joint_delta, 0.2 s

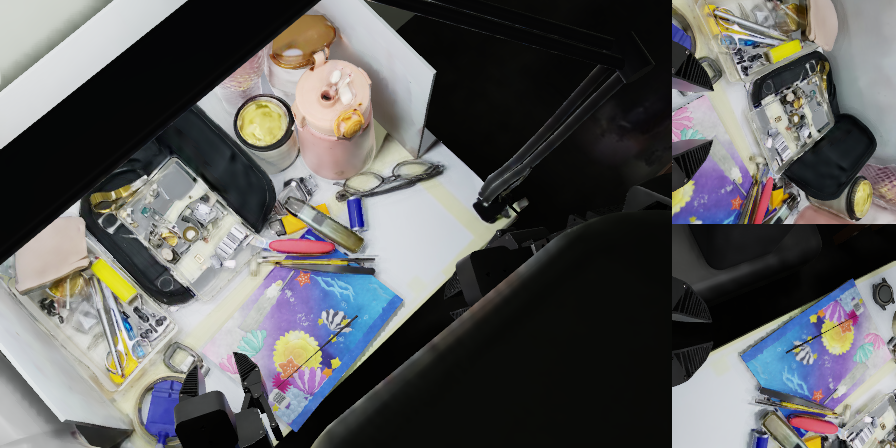R joints 46 -28 10 -125 30 27 44, 141 -171 90, 20 43 -88, 90 -43 0, 16. L joints -3 48 -71 -107 43 3 40, 271 90 90, 68 -31 -67, -40 -92 1, 41. Camera 144 26 1007, 17 -16 -97, -68 -74 0

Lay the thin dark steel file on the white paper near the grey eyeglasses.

R418502580525552536537499 L507525489495476481479501
